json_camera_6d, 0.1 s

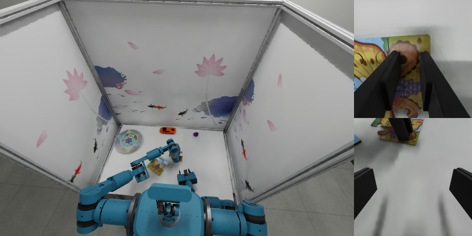R 62 457 1234, -14 -18 97, 99 -12 12, 72. L 20 382 1352, 25 65 72, -13 76 -64, 19. Camera 1294, 1 -65 -76
{"right": {"position": [0.062, 0.457, 1.234], "rotation": [-0.100, -0.976, -0.194, 0.985, -0.124, 0.117], "gripper": 0.072}, "left": {"position": [0.020, 0.382, 1.352], "rotation": [0.959, -0.068, -0.276, -0.131, 0.756, -0.641], "gripper": 0.019}}

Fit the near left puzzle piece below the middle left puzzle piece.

{"right": {"position": [0.062, 0.458, 1.234], "rotation": [-0.100, -0.976, -0.194, 0.985, -0.124, 0.116], "gripper": 0.072}, "left": {"position": [0.020, 0.374, 1.344], "rotation": [0.959, -0.068, -0.276, -0.132, 0.756, -0.642], "gripper": 0.059}}
